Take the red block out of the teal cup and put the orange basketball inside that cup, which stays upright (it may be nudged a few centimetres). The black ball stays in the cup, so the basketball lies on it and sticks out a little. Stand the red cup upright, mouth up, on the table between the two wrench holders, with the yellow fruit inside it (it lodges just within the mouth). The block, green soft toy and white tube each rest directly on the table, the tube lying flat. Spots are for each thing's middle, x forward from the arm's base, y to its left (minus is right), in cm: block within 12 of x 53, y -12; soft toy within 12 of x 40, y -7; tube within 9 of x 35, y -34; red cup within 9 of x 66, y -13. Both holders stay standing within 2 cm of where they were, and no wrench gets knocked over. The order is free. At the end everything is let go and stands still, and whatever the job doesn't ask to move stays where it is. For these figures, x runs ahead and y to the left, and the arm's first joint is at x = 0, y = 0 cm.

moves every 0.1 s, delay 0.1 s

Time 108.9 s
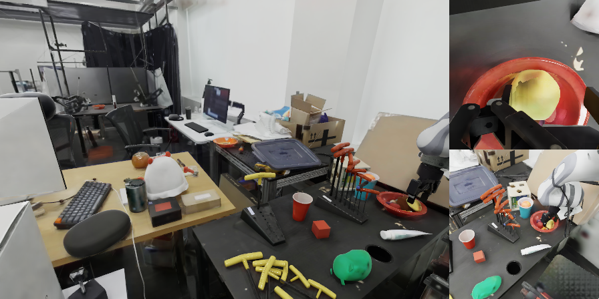C521 R699635442488599496406488470079e692484367

R507523511
R507517510
R507512509
R506510508
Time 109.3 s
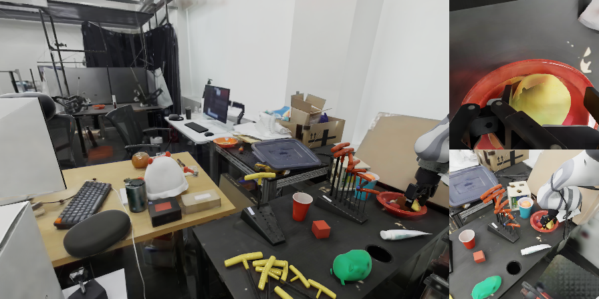C521 R699640443488599496405488470079e693488368

R505509507
R504508505
R504507504
R505507504
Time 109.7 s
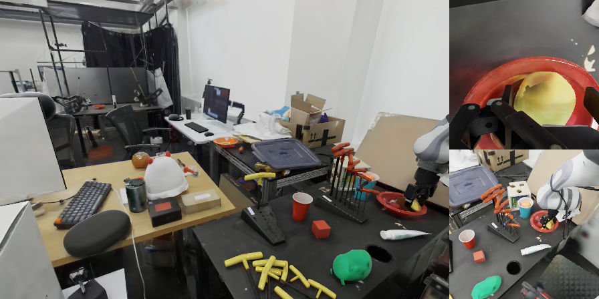C521 R700640444489599497405488470079e693489369

R505507504
R504507504
R504507503
R504507503
R504507503
R504507503
R504507503
R503506503
R502505503
R501503502
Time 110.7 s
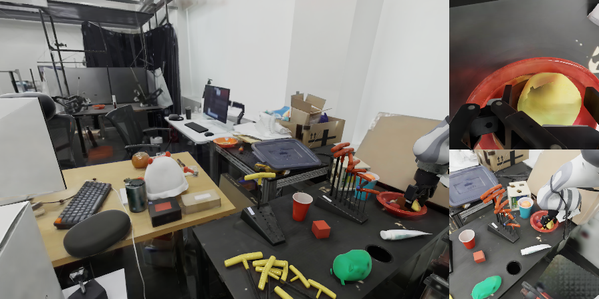C521 R701642444490599496406489469079e693490369

hold
hold
hold
hold
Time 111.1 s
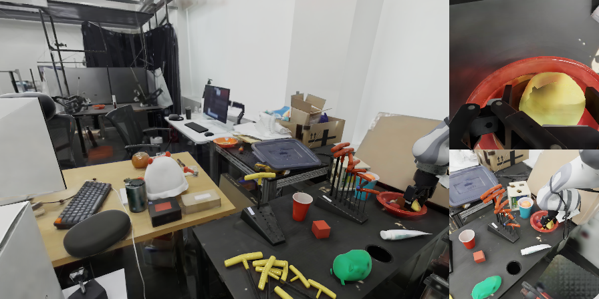C521 R701643445490599497406489468079e692491370

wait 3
R500498500500500500460
R500498500500500500460
R500498500500500500460
R500499499500500500460
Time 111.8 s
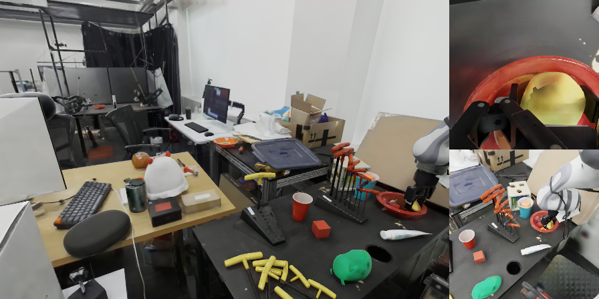C521 R701643445490599497406490468063e692492370

R500499499500500500460
R500499499500500500460
R499499499500500500460
R499499499500500500460
